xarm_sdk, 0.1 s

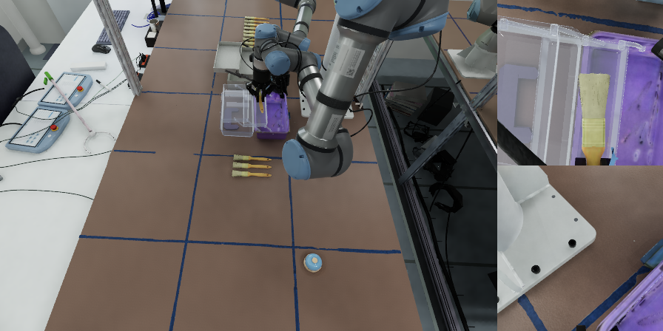R 215 41 58, -33 28 -90, 64 77 0, 22. L 340 188 161, 0 1 -100, -99 -14 0, 16. Camera 380 1118 1009, 0 -56 -83, -100 -3 2
right.set_servo_cartesian([215.4, 40.6, 57.7, 180.0, -25.6, 140.4])
right.set_gripper_position(215)
left.set_servo_cartesian([339.5, 188.1, 161.1, 180.0, 0.5, -82.2])
left.set_gripper_position(155)

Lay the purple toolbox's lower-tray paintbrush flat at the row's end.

right.set_servo_cartesian([215.1, 40.8, 57.9, 179.9, -25.6, 140.4])
right.set_gripper_position(0)
left.set_servo_cartesian([340.2, 190.4, 162.6, 180.0, 0.4, -81.8])
left.set_gripper_position(5)
